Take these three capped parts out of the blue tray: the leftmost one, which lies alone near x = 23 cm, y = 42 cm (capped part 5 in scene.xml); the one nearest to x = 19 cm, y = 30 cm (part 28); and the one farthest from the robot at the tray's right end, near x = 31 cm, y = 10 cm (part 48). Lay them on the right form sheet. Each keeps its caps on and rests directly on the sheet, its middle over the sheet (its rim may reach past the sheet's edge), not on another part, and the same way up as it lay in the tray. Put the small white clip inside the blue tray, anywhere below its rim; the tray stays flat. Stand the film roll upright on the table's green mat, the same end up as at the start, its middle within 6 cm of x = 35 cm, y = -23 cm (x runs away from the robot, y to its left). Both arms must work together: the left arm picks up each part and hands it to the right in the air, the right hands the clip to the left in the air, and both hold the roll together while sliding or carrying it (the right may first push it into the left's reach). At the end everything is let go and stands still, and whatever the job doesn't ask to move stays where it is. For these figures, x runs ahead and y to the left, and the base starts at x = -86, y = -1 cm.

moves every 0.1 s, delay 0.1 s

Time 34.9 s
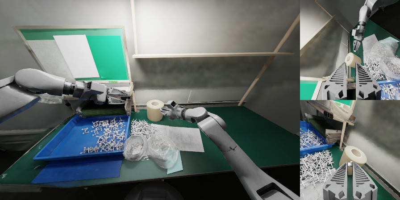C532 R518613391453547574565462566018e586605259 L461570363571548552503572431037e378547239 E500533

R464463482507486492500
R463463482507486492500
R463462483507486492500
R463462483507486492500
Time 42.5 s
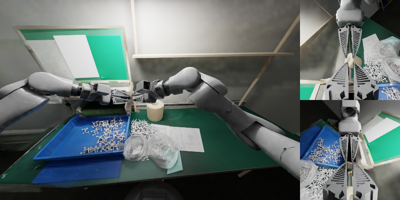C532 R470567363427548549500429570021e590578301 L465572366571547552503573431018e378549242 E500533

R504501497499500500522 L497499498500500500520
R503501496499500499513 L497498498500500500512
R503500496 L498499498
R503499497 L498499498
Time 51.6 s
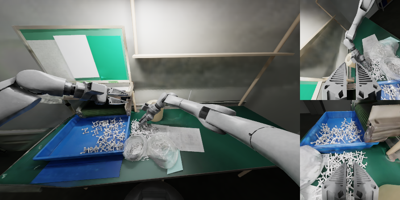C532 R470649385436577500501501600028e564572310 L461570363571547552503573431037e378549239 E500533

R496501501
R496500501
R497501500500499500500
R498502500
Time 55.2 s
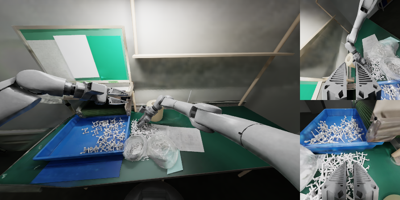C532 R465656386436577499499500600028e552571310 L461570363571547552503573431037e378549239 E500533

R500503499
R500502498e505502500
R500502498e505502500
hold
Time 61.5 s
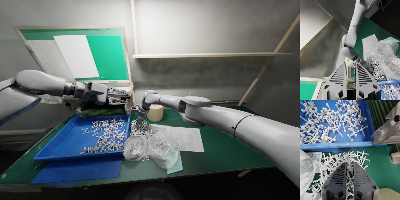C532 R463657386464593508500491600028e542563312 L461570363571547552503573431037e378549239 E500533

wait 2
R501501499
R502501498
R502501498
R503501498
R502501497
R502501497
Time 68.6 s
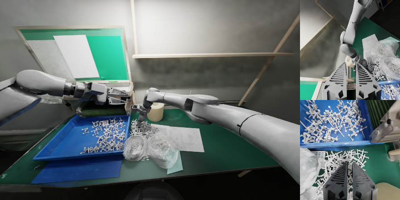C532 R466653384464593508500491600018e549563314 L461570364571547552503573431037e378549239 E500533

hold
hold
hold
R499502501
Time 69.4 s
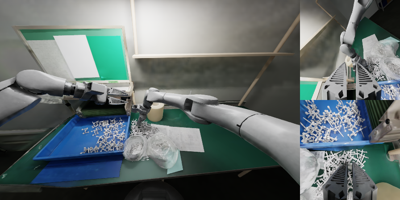C532 R466653385464593508501491600018e549563314 L461570364571547552503573431037e378549239 E500533

R498506499
R498506499
R498506499
R499506499
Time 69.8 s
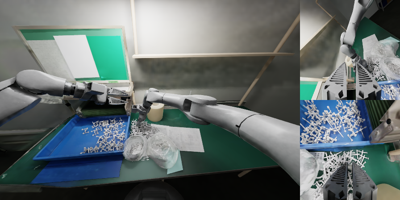C532 R465654385463593508501492600018e547563313 L461570364571547552503573431037e378549239 E500533

R499506499
R500507499
R500506499
R500506499
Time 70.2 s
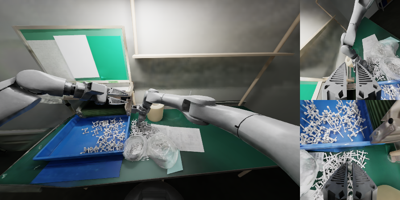C532 R465655385463593508501492600018e546563313 L461570363571547552503573431037e378549239 E500533

R499506499
R499506499
R500507499
R500506499
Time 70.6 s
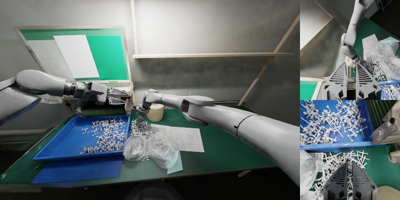C532 R464655385463593508501492600018e545563313 L461570364571547552503573431037e378549239 E500533

R501506499
R501505499
R501505499
R501504499
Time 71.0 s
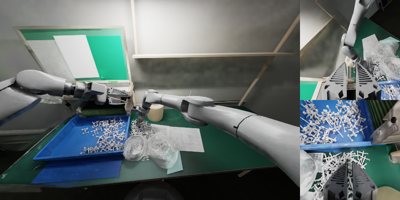C532 R464656385463593508501492600018e545564313 L461570363571547552503573431037e378549239 E500533

R501504499
R502504499
R501504499
R501504499
R502500499500500500506
R503496498
R504493499
R504490501
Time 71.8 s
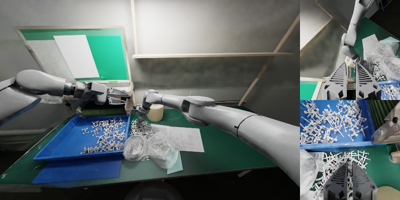C532 R464655384464593508500492600017e547563313 L461570363571547552503573431037e378549239 E500533

R505483501
R506478500
R507475500
R508475501
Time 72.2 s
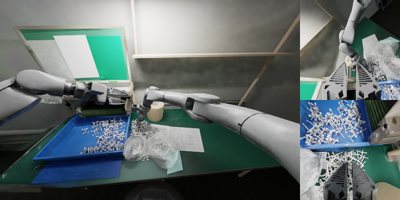C532 R467648384464593508501492600017e552561315 L461570364571547552503573431037e378549239 E500533

R508476500
R507478500
R504486501
R502494502
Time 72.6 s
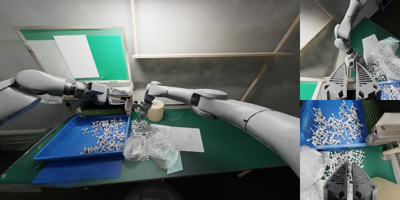C532 R469641383464593508501491600017e556558317 L461570364571547552503573431037e378549239 E500533

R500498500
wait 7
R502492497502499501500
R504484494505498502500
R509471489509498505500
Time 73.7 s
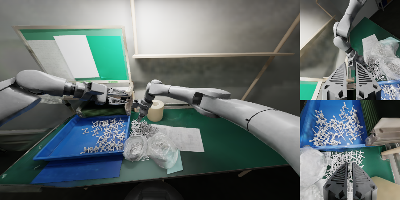C532 R469638382462592510500490599016e560558317 L461570364571547552503573431037e378549239 E500533

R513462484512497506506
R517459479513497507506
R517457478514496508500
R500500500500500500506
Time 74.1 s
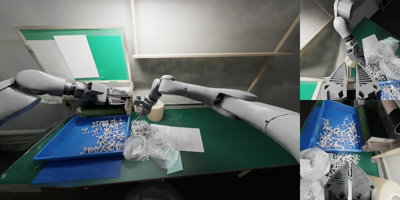C532 R472620376452585523497472596009e578558316 L461570364571547552503573431037e378549239 E500533

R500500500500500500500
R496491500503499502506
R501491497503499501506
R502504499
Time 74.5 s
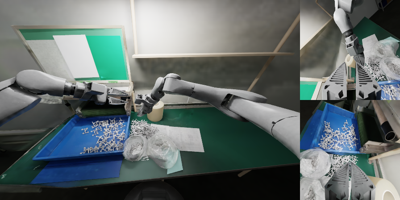C532 R472616376450583525497469595003e582558315 L461570363571547552503572431037e378549239 E500533

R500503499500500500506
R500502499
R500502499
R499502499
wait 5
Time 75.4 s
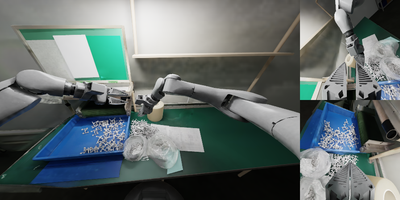C532 R473617375451583525497470595000e582559315 L461570363571547552503572431037e378549239 E500533

hold
R501505500498502500514
R502510501496505501507
R503514502495507501512
R502515502494507501508
R502515501494507502506
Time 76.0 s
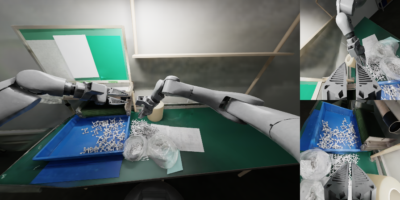C532 R473621376451584524503474597012e581562314 L461570363571547552503572431037e378549239 E500533

R502514501494508502500
R503516500494508501513
R503515500494507501513e495504499
R502513501495506501508e497502499
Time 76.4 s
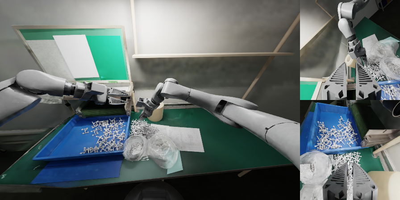C532 R474627376452585522513482598023e578565313 L461570363571547552503572431037e378549239 E500533

R503511503496506501500
R502509502496506501500
R502508500497504501500
R502508500497503501511
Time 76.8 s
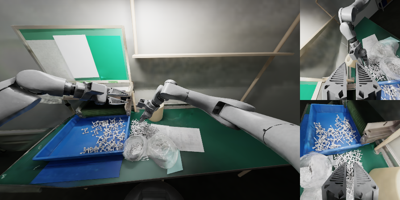C532 R475632377452585521520488597028e577567312 L461570363571547552503572431037e378549239 E500533

R502507501497504501511e499498501
R501506502497504501507e499497502
R502504504498503500500
R501503504498503500500
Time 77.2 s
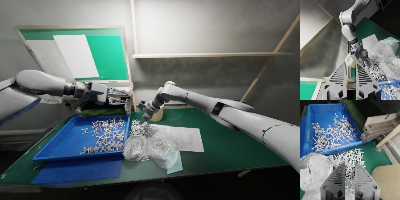C532 R475636377453586519525493596038e576568312 L461570363571547552503572431037e378549239 E500533

R500503502498503501500
R501503502498503501500
R502504500498503500500
R501503500498503500500e502495502
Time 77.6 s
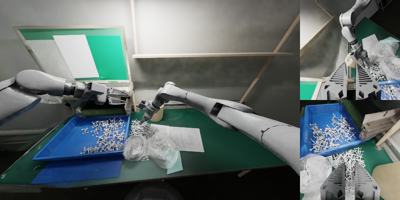C532 R475637377453586519528495596038e575568312 L461570363571547552503572431037e378549239 E500533

R501503500e504493503
R503499506500502501500
R503498506
R502499503500501500505
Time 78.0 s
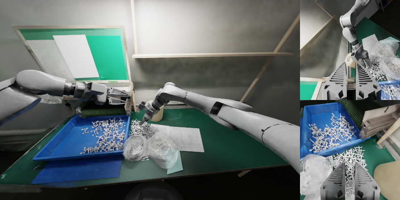C532 R475639377453586518530497595038e576568312 L461570363571547552503572431037e378549239 E500533

R501501502499502500505
R501501502
R501502501499502500500e503493503
R501502501498502500500e504492503
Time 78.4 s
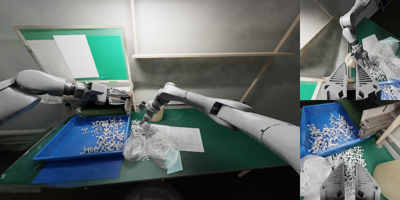C532 R475640377453586518532498595042e575568312 L461570363571547552503572431037e378549239 E500533

R503498507
R502498506500502501500
R500500501
R501501501499502501500
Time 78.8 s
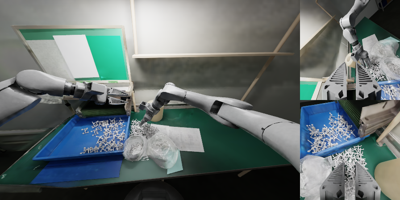C532 R476641377453586518534499594042e576566313 L461570363571547552503572431037e378549239 E500533

Re502493503
Re503492503
R502496506
R502496505
